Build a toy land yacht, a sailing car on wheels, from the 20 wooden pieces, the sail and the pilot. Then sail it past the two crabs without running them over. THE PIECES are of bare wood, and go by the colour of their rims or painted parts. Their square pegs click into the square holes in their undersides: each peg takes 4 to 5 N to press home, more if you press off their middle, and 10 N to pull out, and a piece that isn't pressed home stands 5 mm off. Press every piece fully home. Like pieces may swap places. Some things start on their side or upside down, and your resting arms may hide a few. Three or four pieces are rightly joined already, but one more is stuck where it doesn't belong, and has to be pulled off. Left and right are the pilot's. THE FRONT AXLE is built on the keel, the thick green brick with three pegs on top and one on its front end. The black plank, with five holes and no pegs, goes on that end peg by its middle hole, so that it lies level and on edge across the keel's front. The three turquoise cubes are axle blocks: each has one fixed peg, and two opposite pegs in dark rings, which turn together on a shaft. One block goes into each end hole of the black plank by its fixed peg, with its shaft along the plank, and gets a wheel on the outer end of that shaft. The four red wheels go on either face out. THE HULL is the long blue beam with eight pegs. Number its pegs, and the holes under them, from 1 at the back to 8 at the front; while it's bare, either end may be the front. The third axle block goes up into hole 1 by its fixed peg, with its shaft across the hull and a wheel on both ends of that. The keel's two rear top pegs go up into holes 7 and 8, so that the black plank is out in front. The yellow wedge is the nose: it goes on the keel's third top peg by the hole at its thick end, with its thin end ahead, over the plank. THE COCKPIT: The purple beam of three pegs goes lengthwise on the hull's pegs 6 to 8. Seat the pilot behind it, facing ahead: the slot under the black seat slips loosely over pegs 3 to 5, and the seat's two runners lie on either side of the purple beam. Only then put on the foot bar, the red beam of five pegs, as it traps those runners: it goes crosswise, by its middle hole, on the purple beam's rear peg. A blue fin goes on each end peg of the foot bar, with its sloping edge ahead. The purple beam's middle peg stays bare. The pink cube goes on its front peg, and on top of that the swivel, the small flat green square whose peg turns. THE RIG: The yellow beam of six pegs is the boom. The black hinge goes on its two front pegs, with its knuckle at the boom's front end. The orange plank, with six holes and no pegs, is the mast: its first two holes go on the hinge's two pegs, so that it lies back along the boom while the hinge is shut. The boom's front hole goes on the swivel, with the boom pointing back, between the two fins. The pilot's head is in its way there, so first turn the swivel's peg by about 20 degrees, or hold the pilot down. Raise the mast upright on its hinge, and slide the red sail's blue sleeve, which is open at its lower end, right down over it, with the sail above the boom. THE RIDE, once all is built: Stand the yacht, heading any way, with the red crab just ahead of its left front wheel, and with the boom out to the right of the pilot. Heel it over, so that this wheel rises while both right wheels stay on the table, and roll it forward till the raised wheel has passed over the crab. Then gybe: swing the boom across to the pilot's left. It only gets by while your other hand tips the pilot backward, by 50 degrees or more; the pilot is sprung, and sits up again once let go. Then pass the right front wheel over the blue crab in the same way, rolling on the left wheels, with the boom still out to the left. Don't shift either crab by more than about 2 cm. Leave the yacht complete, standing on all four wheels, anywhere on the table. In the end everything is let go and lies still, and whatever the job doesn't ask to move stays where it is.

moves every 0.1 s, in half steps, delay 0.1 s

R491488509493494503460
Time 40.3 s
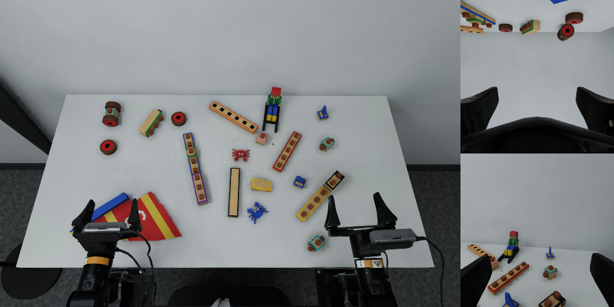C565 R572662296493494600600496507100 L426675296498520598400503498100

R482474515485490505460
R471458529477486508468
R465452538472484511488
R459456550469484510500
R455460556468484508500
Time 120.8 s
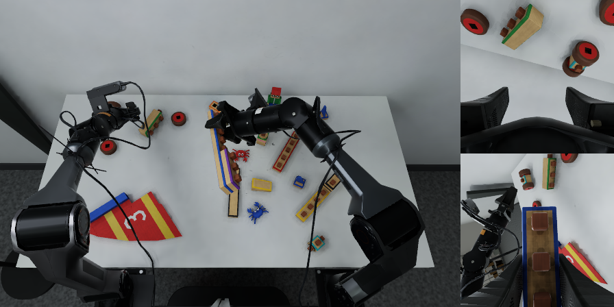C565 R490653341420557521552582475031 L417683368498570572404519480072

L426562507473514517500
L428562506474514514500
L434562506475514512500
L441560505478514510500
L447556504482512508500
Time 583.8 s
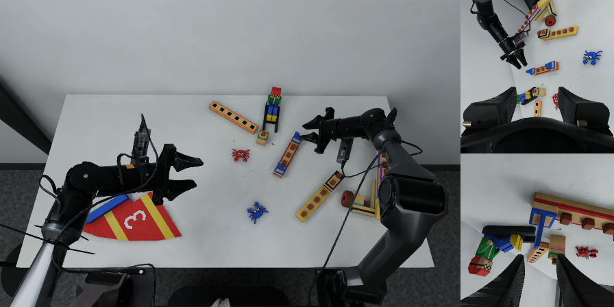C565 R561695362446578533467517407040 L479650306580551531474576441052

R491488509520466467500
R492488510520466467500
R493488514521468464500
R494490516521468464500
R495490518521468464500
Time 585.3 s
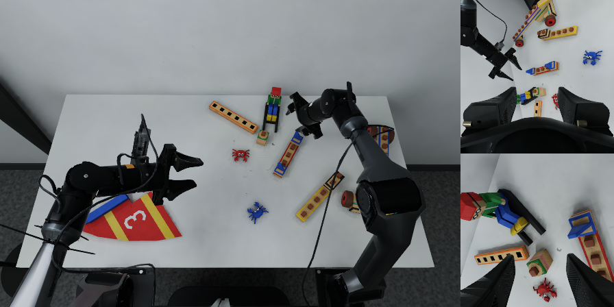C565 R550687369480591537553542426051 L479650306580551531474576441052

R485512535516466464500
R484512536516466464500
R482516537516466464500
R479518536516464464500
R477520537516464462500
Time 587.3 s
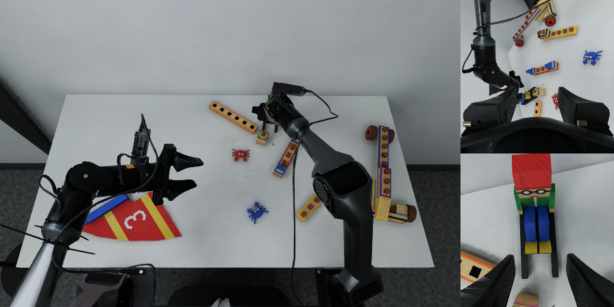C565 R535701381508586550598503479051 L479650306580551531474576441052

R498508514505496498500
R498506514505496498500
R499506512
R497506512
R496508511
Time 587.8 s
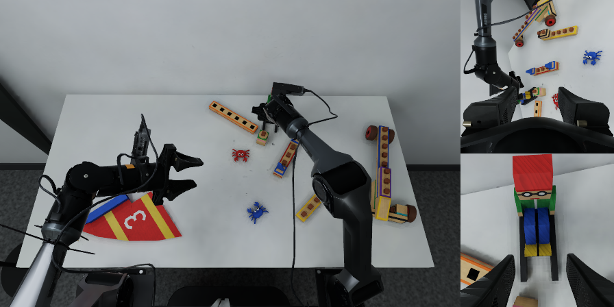C565 R535701382508586550598502480051 L479650306580551531474576441052

R496508511
R496508511
R496508511
R496508511
R497506508
R498504505
R500502504
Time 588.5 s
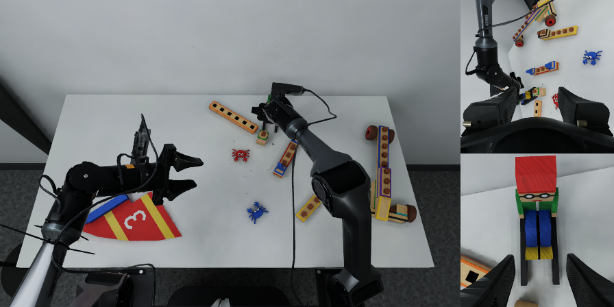C565 R535702383508585551598502481051 L479650306580551531474576441052

R499502503
R499502503
R499502503
R499502503
R499502503
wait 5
R498510505503498501500
R496520511504498500500
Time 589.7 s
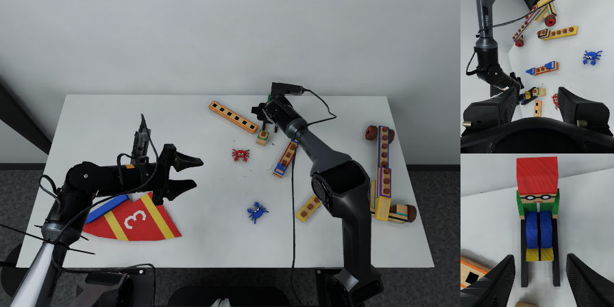C565 R535702383508585552598502481051 L479650306580551531474576441052

R497520508
R502524505
R504522505
R504520505
R503518507
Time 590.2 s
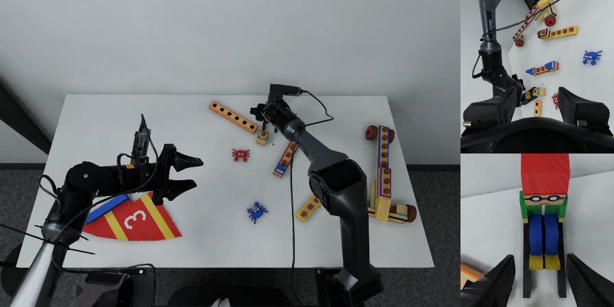C565 R534706385507584554598503482051 L479650306580551531474576441052

R504514509
R504510509
R504506509
R507506510
R506502508
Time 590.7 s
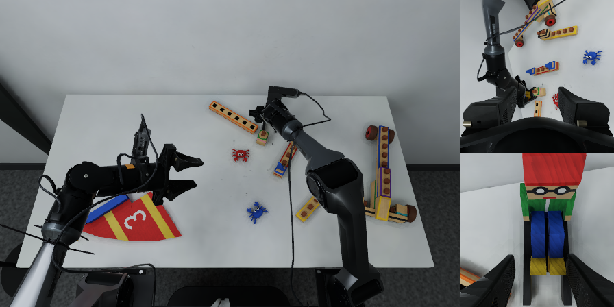C565 R533709386507584553599502483051 L479650306580551531474576441052

R507500506
R507498506
R506496504
R508496503
R508496503
R508496503502502499464
R508496503502502499464
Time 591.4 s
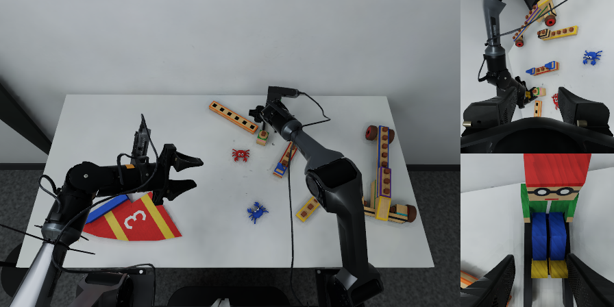C565 R533709386507584554599502483044 L479650306580551531474576441052

R508498503502502499478
R505498502500500500484
R505498502500500500484
R505498502500500500484
R505498502
R505498502
R505498502
R505498502
R504498500
R504498500
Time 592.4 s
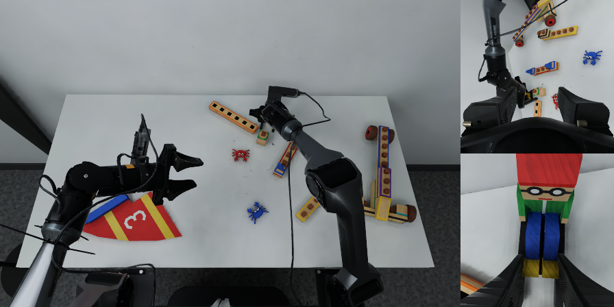C565 R534709386508584554598502482032 L479650306580551531474576441052

hold
hold
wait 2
R507462501
R519428502
R548426500
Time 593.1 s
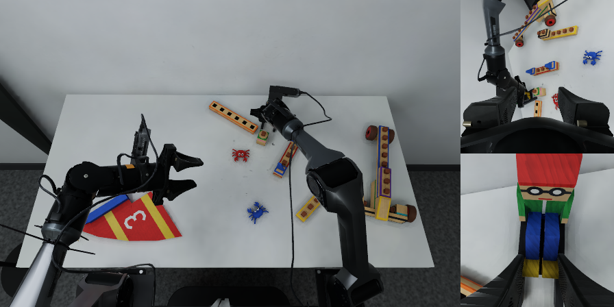C565 R535709386508584553598502483032 L479650306580551531474576441052

R571434496498500501490
R585450494
R589470483493500499490
R588476480493500499490
R583474480494500501490
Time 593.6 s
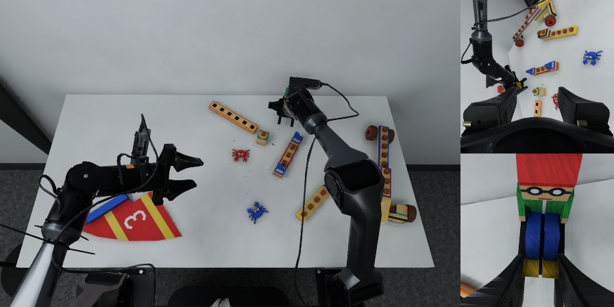C565 R550699386507586551598502483032 L479650306580551531474576441052

R581472476
R581470474496500502490
R578470473
R577470471499498503490
R576472470
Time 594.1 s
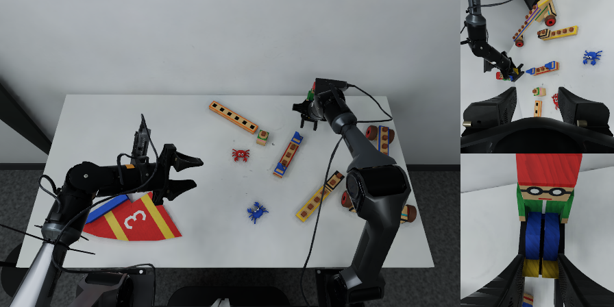C565 R568696380507588546598501482032 L479650306580551531474576441052

R575470468
R548476480
R547476478503498501490
R553474471
R562472463502498504490
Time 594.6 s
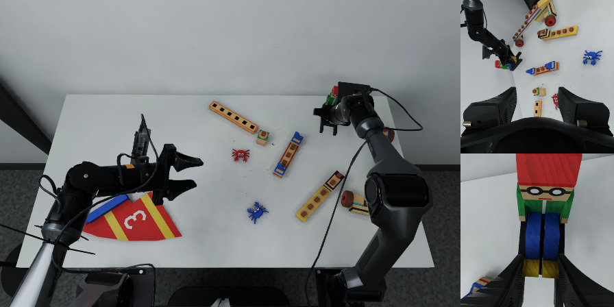C565 R581693374506589545599502483032 L479650306580551531474576441052

R571470459
R570470455
R566472452
R563472451507500501490
R563472449509500500490
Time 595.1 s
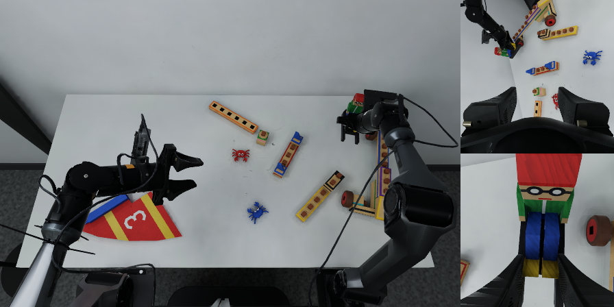C565 R596690364505590544599503483032 L479650306580551531474576441052

R562472448509500500490
R540478467507500501490
R536478464508500498490
R541478455508502498490
R551476444510502498490
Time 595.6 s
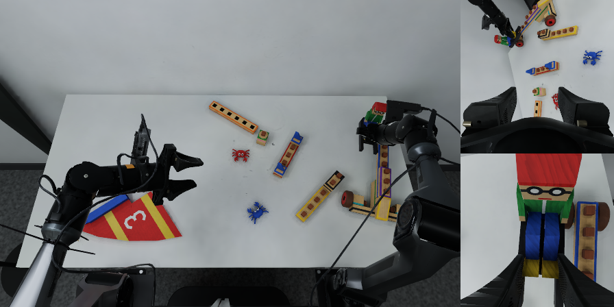C565 R607687354504588546599504483032 L479650306580551531474576441052

R538478463508502498490
R532480464508502498490
R527482463508502498490
R527484459508502498490
R526486466507502497490
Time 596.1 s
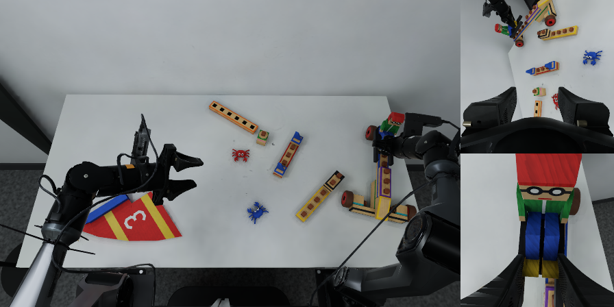C565 R615685344506587549598504482032 L479650306580551531474576441052

R517486479507502497490
R512496488507502497490
R507504492506502499490
R506508495
R505506496
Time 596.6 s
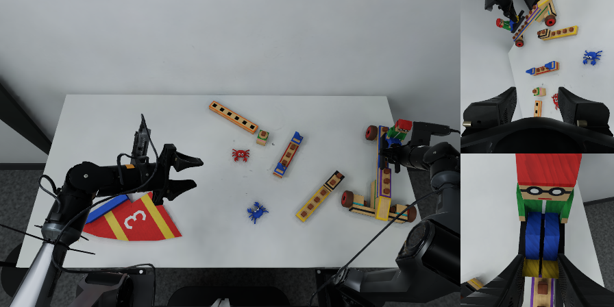C565 R618685339507586551598503482032 L479650306580551531474576441052

R505506498
R505508496
R505508496505502498490
R504506498
hold
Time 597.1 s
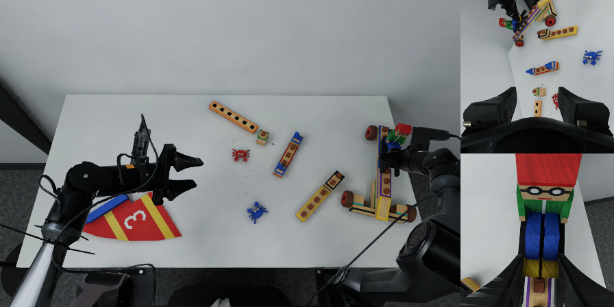C565 R619688337507585551598503482032 L479650306580551531474576441052

R502494504
R502492504
R502492504
R502492504
R502492504
R502492504
R502492504
R499492503
R499492503
R499492503
R501494502
R501494502
R501494502
R501494502
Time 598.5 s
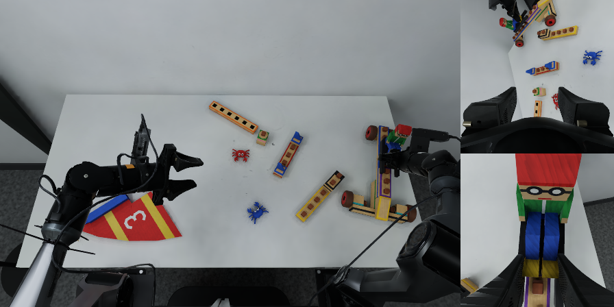C565 R619689337508585552598502481032 L479650306580551531474576441052

R501494502
R499494503
R499496503
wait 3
R497502499
R494506496
R495510498
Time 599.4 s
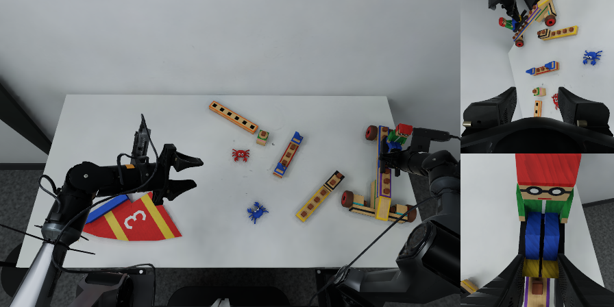C565 R620688337508584553598502481032 L479650306580551531474576441052

R495514498
R497510499
R498508501
R496506502
R496506502
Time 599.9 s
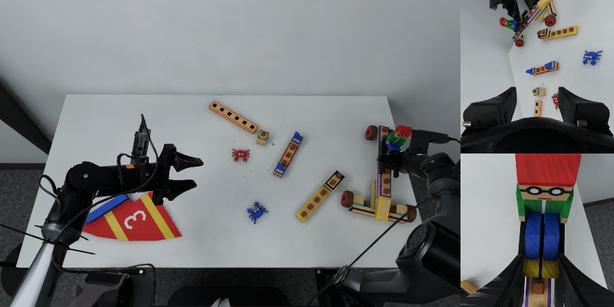C565 R619689337509584554598502480032 L479650306580551531474576441052

R496506502
R497506499
R497506499
R497506499
R497506499
R497506499
R498504501
R496504502
R496504500
R498506501
R498504501
R497504499
R497504499
R500504500
R498506501
R497504499
R497504499
R498506501
R498506501
R497504499
R497504499
R497506499
R498506501
R498504501
R497504499
R496508502500496500490
R495512502
R496510500
R496510500
R497508499
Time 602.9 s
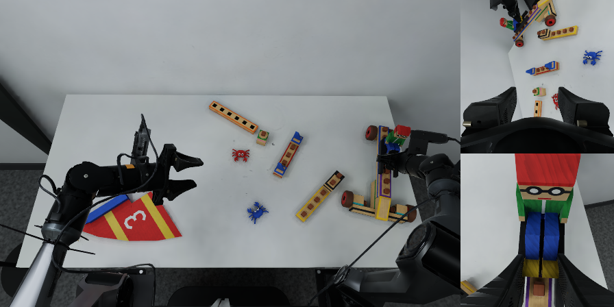C565 R619690337509583554598502481032 L479650306580551531474576441052

R498508501
R497508499
R497508499
R497508499
R498508501
R498508501
R497508499
R497508499
R497508499
R497508499
R498508501
R498508501
R498506501
R498506501
R497508499
R497508499
R498506501
R498506501
R498508501
R497508499
R497508499
R498506501
R498508501
R497508499
R497506499
R498506501
R498508501
R498510501
R498512501
R498514501
R497516499
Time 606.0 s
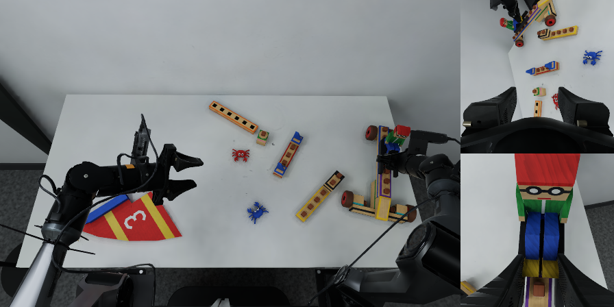C565 R619690337509583555598502481032 L479650306580551531474576441052

R497516499
R497516499
R497514499
R497514499
R497514499
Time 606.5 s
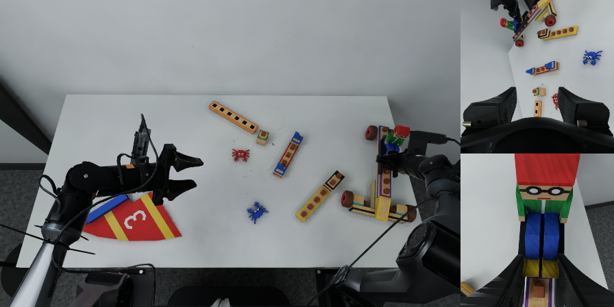C565 R619690337509583555598502481032 L479650306580551531474576441052

R497512499
R497512499
R497512499
R497512499
R497512499
R497510499
R497506499
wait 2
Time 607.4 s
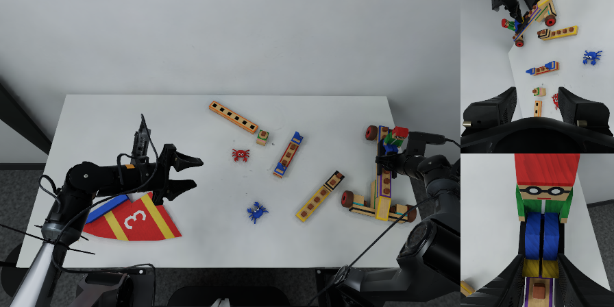C565 R619692337508584554598502482032 L479650306580551531474576441052

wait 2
R498510496499500503490
R496520495
R493528494497500503490
R491532491
R488532488494498505490
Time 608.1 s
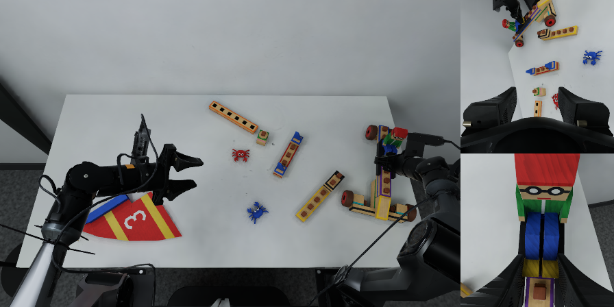C565 R619694337508583555598503481032 L479650306580551531474576441052

R488526488493498503490
R491520489494498505490
R491520489494498505490
R492520488493498503490
R490520487493498503490
R492512493495500502490
R497504497498500501490
R500500500
R503498501500500500490
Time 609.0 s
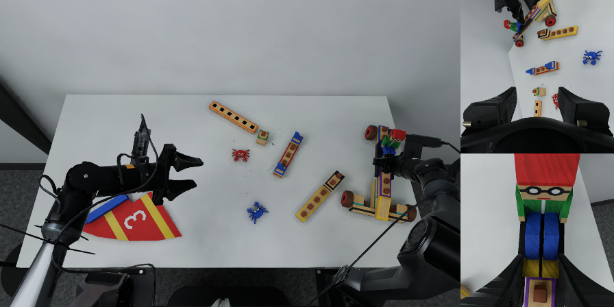C565 R619695337508583555598503481032 L479650306580551531474576441052

hold
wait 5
R500498500500500500520
R500498500500500500520
R498498501500500500514
hold
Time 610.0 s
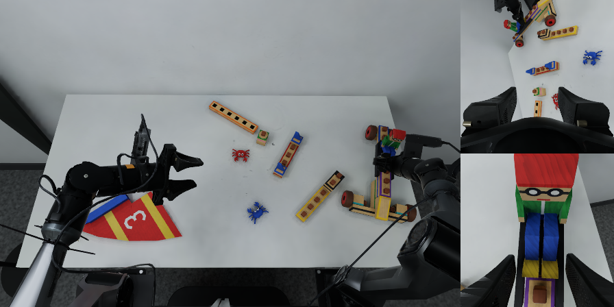C565 R619695337508583555598502481051 L479650306580551531474576441052

hold
hold
hold
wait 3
R493472485
R489444472500498500500
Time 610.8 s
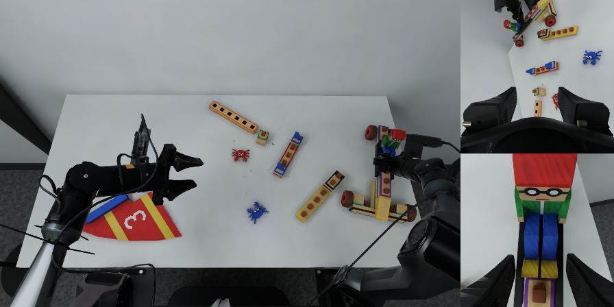C565 R619695337509583554598502481051 L479650306580551531474576441052

R464434484499486498500
R444440503500476496500
R442456513500474496500
R432470520498470496500
R425478523497466497500
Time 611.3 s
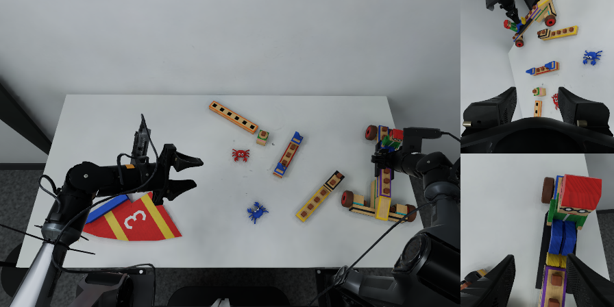C565 R611684337504583556600500493051 L479650306580551531474576441052

R430484521497470497500
R427490518496468495476
R422496516494464496476
R432498511494468496488
R428504506492468497500
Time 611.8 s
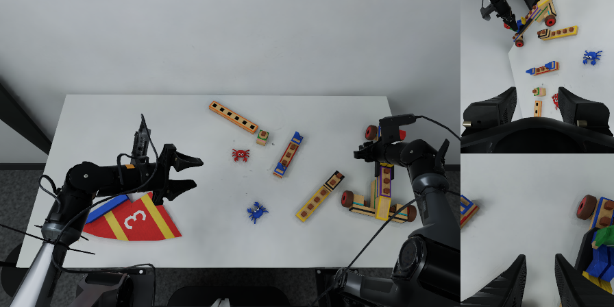C565 R596681341493584554599498515028 L479650306580551531474576441052

R421512505489466496500
R431516503489468496500
R429520499489468496500
R424522497487466495500
R436520494488470497500
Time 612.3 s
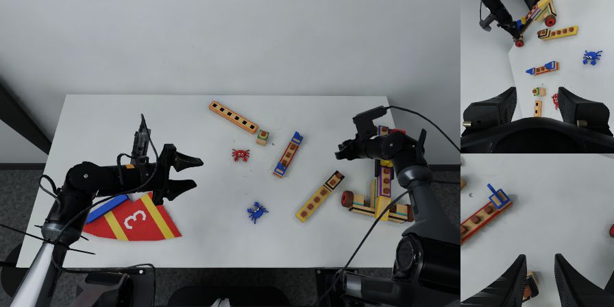C565 R581683343485587547594497535028 L479650306580551531474576441052

R430522490487468495500
R425524486487464495500
R437522487487470495500
R433522484487468495500
R427524480487466495500
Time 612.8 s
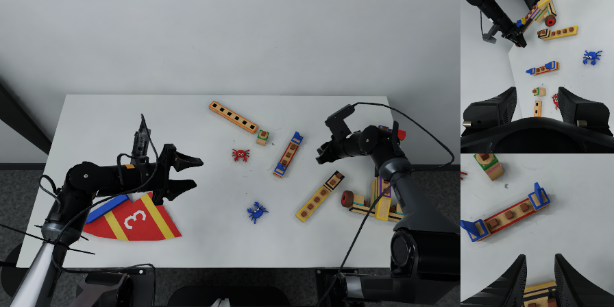C565 R567686341478590537584498555028 L479650306580551531474576441052

R439522482489470494500
R436522476489468494500
R432522472488464492500
R443518476489470494500
R446518474489470494500
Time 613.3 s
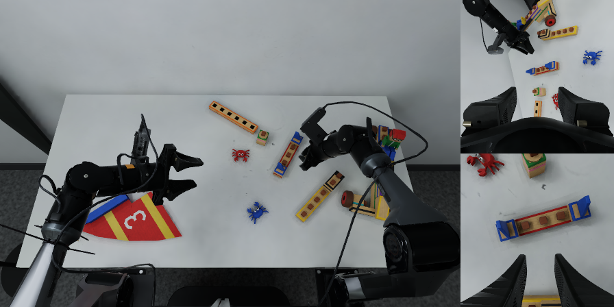C565 R553689337475593526570499571028 L479650306580551531474576441052

R452516476490474493500
R456516476492476493500
R467514480493480494500
R479520488495488498500
R485524491495492498500
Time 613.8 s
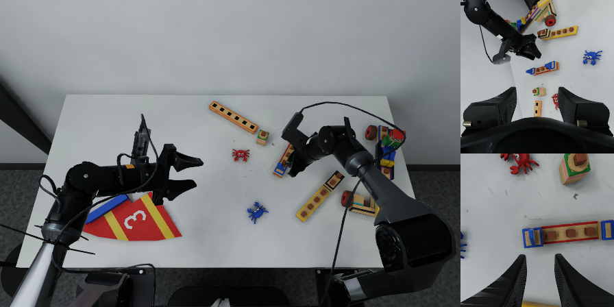C565 R544691334474595518558500581028 L479650306580551531474576441052

R489526494497492497500
R489526496497494499500
R492526497
R491526495497494499500
R491526495497494499500
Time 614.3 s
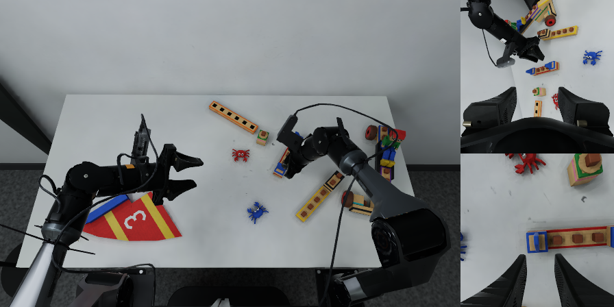C565 R542694334475595516556501583028 L479650306580551531474576441052

R493524494
R496518495
R498514495
R499512494
R499512494
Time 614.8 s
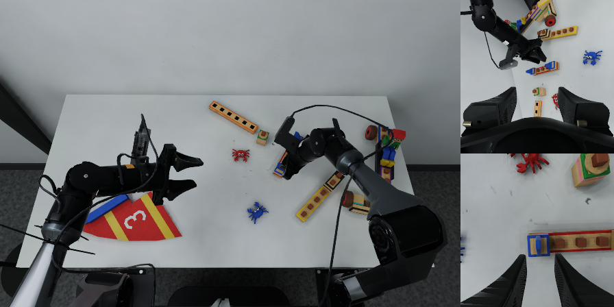C565 R541696334475596516555501584028 L479650306580551531474576441052

R499512494
R499510494
R499510494
R499508494
R498508496
R498508496
R498506496
R498506496
R498506496
R498506496
R498506496
R498506496
R499504498
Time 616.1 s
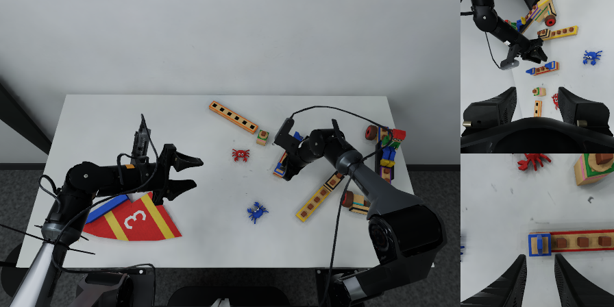C565 R541697333475596515554501584028 L479650306580551531474576441052

hold
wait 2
R495514502500498500500
R491524504499496498500
R492522502
R494522501
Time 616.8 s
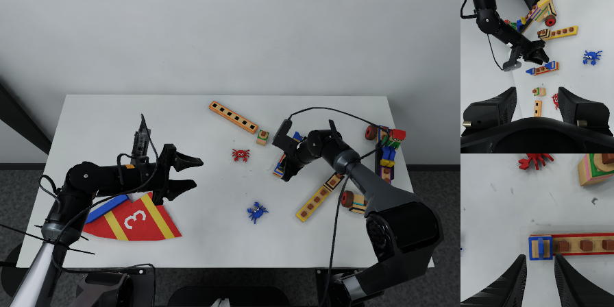C565 R540700333475596514553501585028 L479650306580551531474576441052

R496520502
R495518504
R495518504
R495516502
R496516502
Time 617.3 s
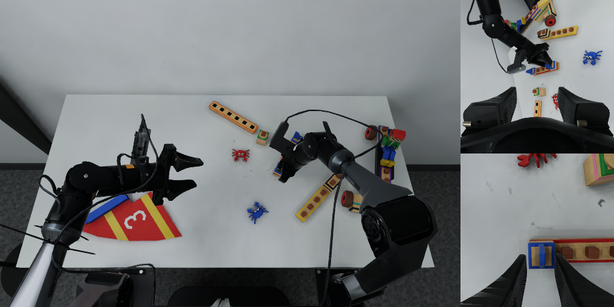C565 R539704334475596514552501585028 L479650306580551531474576441052

R496514502
R496512502
R498506501
hold
hold
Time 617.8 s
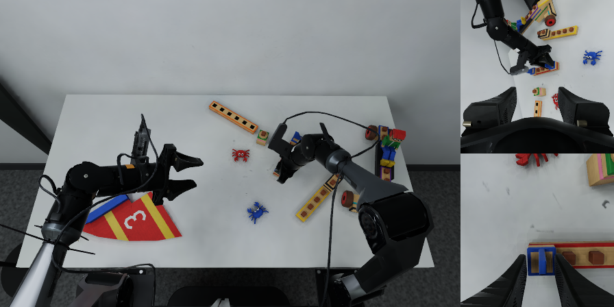C565 R539706334475596514552501585028 L479650306580551531474576441052

hold
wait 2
R499500498500500500473
R500500500500500500473
R500500500500500500488
hold
